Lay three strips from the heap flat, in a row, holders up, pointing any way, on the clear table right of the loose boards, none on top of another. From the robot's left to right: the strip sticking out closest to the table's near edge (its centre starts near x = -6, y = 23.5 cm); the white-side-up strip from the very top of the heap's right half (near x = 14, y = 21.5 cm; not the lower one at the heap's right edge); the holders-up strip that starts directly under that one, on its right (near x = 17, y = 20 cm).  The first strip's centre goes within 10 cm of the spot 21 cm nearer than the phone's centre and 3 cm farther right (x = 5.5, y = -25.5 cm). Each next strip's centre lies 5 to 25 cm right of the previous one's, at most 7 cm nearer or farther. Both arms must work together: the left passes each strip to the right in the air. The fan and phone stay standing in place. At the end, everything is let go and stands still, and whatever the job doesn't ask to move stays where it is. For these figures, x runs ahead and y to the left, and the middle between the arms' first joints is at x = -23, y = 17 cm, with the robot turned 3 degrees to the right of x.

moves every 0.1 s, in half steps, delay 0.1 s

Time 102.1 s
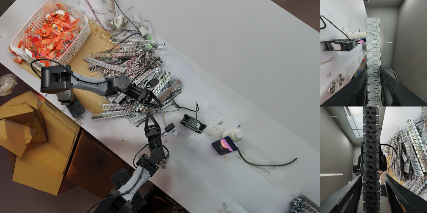C581 R487776285478500597499600499031 L502777293589501454502400501029

R499498498498500501470
R499498498498500501471 L500498500502502499524
R499498498498500501471 L500498500502502499524
R499498498498500501471 L500498500502500499521
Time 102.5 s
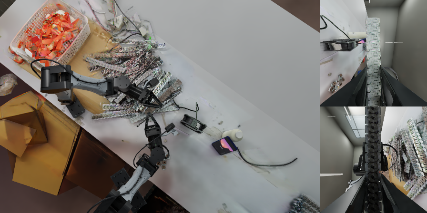C581 R487776285478501597498600498030 L502777293589501454502400501051

R499496498
R499494498
R499494498
R499496498
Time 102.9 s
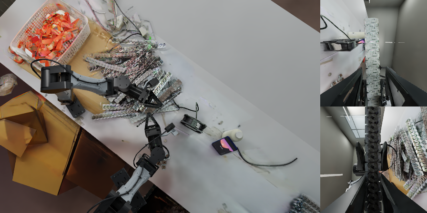C581 R487776284478502597498600498030 L502777293589501454502400501051

R503498489 L495498507
R508500482 L487500514
R516502459 L474502527501502502475
R523508439496498498490 L461510541503500505475
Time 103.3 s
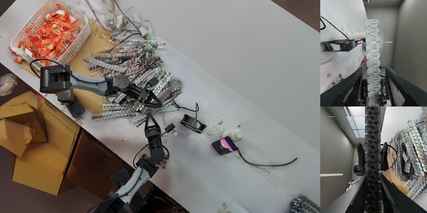C581 R489774283479500598499600499030 L501775295589500454500400500040

R528522424486496492490 L467526542511500515486
R524538417477492488490 L480536534517500522500
R516546427473488490490 L491544524518500527500
R517548428470486487490 L500550523522500531500
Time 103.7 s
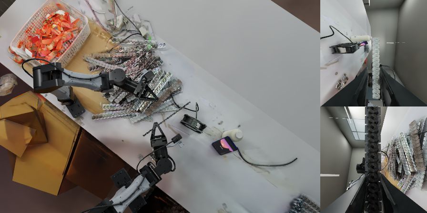C581 R497774271484507598508599494030 L497776301590507456505400494027

R515550425469484486490 L505546525525498532500
R510552425470486487490 L505542525525498532500
R504558422468484488490 L504544528526496533500
R501566417466484492490 L504550532527494535500
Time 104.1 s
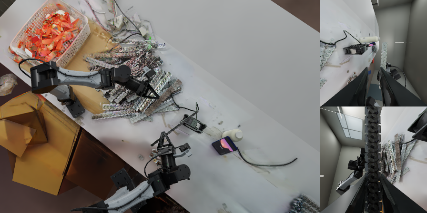C581 R505776261485524596524595480030 L498779304588523458517403482027

R495558422469484495490 L503550533526492533500
R494550418470486492490 L504552535529492534500
R493546419471486489490 L503560537530492536500
R498538425473488490490 L505560536527492535500
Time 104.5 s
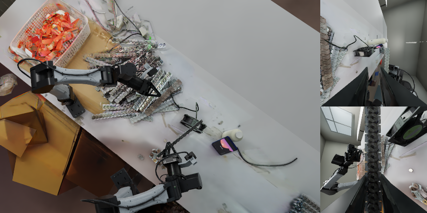C581 R511782249486541590534587466030 L499781308585538465528409469027

R503536425473488490490 L503568537526492538500
R507536424472490488490 L501574538528490541500
R509534428474492492490 L502570536527490540500
R512534429473492493490 L502568536527492540500
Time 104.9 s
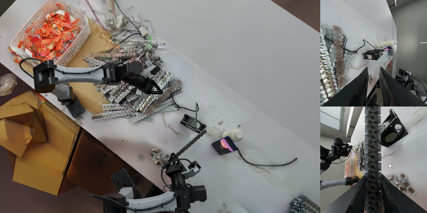C581 R516786237491555583548576455030 L501785313581553474540418458027

R516534427473492493490 L500568537527492540500
R516532431475494493490 L498568533526492538500
R517536428475494493490 L497568532527492540500
R517538428474494492490 L496568530530492540500
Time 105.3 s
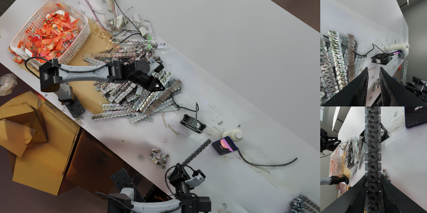C581 R523789226498567574558561446030 L502789318574566484552430450027

R516536435476496495490 L497562527527494540500
R519548441477496492490 L494564529529492539500
R527560446475496489490 L493566532530492540500
R526564453478496490490 L492564530527492540500
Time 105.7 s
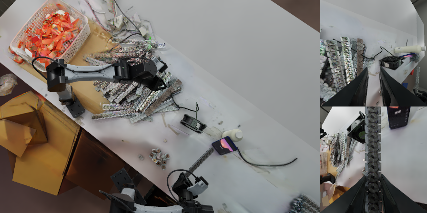C581 R528794215505577563565546439030 L504793322565576496561445443027

R529574454478498490490 L493564532527492540500
R526584453478498490490 L489564534530492540500
R525584456479500491490 L488562532529492539500
R527586455477500488490 L488562532530492540500
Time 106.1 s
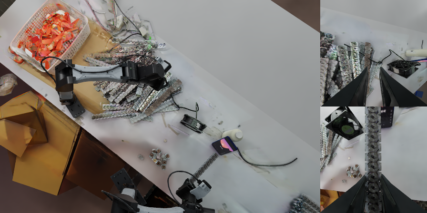C581 R534802208513584552571529435030 L506797326555583508569461439027

R530586453476500486490 L487562533531492542500
R530582455479500487490 L488560532530492540500
R530588455480500486490 L483564531531492542500
R528594456480500486490 L479566528532490544500
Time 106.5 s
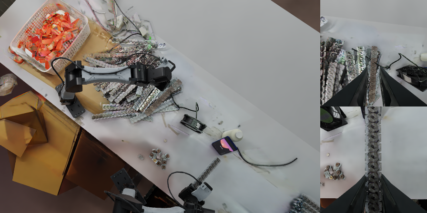C581 R540811202523588541574512434030 L508800330544587521574478437027

R522590462482500489490 L477562525530490540500
R515596473488502495490 L474568519534490543500
R507596484 L468570516535490545500
R496584493 L470562512530490540500
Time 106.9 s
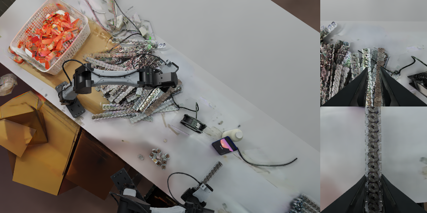C581 R544823197529590533575500434030 L508806332531589534577497437027

R489568497503502505490 L468556512524490534500
R488550500505502504490 L467544514520490528500
R485540502506502506524 L472534516515492522500
R479538503506504510524 L476532511510492517500
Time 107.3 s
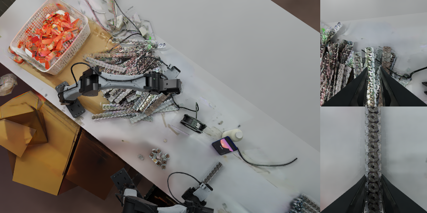C581 R546828196532589532575496434031 L507809332523588541578509438027

R472532504507504512521 L480532509509494516500
R468530504508504514500 L481534506506494515500
R466516505507504517500 L481534506506494515500
R466502505507504517500 L482534505506494515500
